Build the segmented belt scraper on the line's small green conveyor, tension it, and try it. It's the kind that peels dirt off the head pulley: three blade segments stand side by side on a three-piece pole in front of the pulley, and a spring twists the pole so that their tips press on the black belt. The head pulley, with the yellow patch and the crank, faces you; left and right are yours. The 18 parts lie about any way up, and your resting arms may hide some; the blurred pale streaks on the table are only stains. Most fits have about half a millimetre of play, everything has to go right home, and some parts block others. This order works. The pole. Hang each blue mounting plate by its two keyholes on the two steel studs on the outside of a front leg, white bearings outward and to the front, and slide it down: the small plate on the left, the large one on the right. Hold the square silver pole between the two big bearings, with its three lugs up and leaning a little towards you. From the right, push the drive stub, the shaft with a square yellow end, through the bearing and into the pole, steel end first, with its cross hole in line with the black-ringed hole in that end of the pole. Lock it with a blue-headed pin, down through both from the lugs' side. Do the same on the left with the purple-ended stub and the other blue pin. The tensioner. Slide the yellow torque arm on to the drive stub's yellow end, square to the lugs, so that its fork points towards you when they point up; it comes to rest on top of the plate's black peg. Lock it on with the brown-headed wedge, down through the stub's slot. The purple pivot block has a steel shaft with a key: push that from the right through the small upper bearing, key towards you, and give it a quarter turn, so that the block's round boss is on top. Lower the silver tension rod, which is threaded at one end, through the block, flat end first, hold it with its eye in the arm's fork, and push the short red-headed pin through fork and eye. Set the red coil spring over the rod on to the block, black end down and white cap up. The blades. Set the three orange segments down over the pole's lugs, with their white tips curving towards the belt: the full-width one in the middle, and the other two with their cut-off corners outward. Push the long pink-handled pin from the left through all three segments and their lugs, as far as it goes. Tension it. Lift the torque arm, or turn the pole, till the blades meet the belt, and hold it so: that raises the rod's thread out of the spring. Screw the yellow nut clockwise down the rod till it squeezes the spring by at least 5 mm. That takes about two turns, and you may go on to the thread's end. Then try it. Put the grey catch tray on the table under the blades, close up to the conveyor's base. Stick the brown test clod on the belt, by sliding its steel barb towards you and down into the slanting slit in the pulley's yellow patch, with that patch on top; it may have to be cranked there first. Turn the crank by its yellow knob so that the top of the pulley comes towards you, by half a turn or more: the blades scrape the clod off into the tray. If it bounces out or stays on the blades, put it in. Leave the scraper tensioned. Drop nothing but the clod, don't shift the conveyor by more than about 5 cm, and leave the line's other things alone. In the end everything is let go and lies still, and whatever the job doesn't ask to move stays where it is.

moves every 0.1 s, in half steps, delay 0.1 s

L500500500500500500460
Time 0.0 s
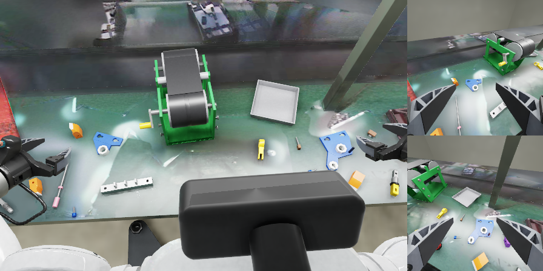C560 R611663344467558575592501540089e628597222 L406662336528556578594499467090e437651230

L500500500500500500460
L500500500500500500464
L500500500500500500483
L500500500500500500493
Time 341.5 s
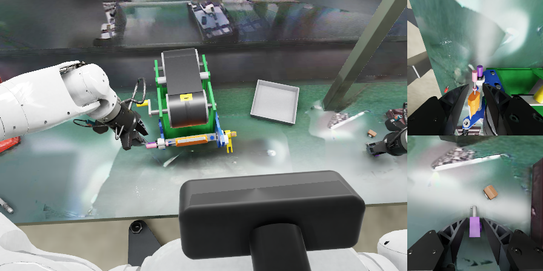C560 R644717359491594532597501526026e619624273 L458683351535593504485501599037e403582287

R504498500500500498481
R504498500500500498481
R502498500500500500481
R504498498
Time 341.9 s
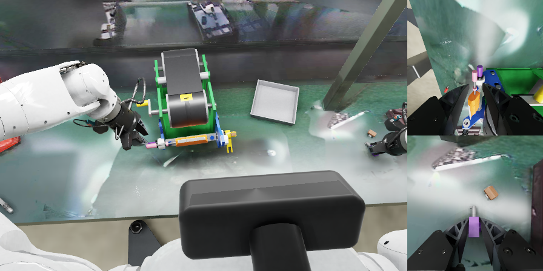C560 R644717359491594532597500526020e619624273 L458683351535593504485501599037e403582287

R504498500
hold
hold
hold
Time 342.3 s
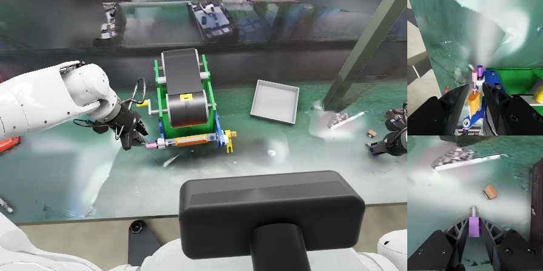C560 R644717359491594532597501526020e619623273 L458683351535593504485501599037e403582287

hold
R500460500
R500420500
R504436504
R504478502
R498502496
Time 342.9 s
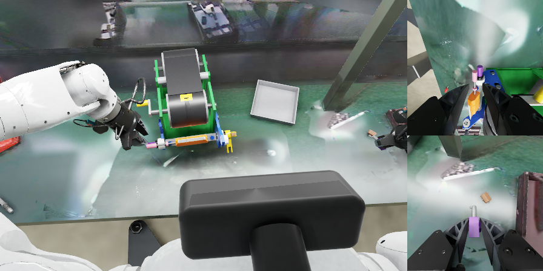C560 R645706359491594533597500526020e623619270 L458683351535593504485501599037e403582287

hold
hold
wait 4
R465500515502490504490e496504506
R370496550509462513490e486512521
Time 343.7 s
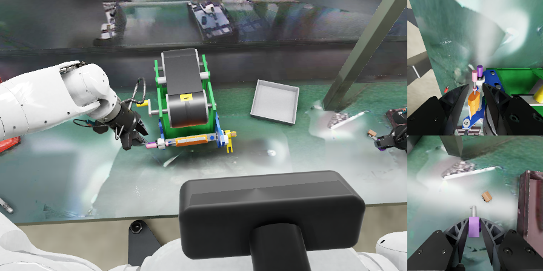C560 R644706359490594532596501527020e623620270 L458683351535593504485501599037e403582287

R239484580518426523490e473520542
R303488553513446517490e478516530
R259470534512430521490e471514542
R173442507520394526490e459512563
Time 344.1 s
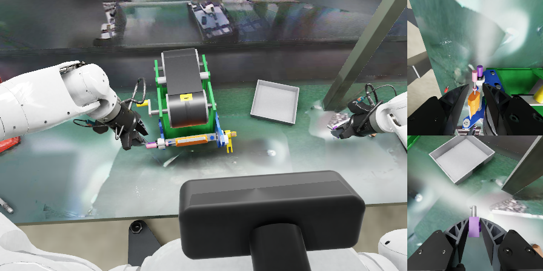C560 R605704370466588532578508562020e619622276 L458683351535593504485501599037e403582287

R241452500514420521490e466510548
R277450457513422513490e466504548
R260434417517400513490e462496555
R314448436511428513490e467500544
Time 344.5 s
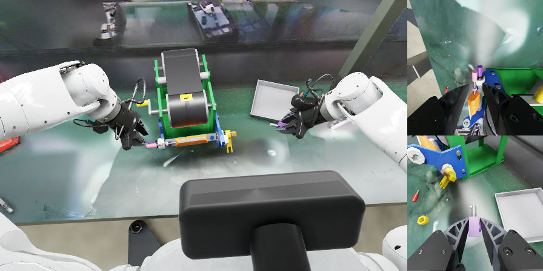C560 R552692366440579510525506597020e613623285 L458683351535593504485501599037e403582287

R386468439510448505490e475496532
R420476444508456501490e482494525
R441480463504470502490e485498519
R488498493502492500490
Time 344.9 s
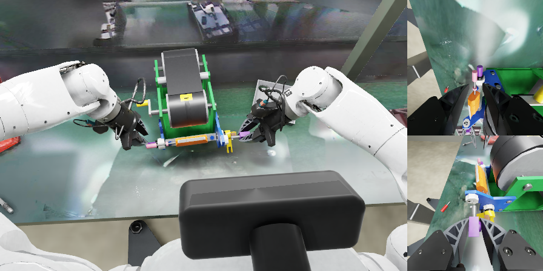C560 R527685354436576491487500599020e607623292 L458683351535593504485501599037e403582287

hold
hold
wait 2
R494504500
R490504497502498498490
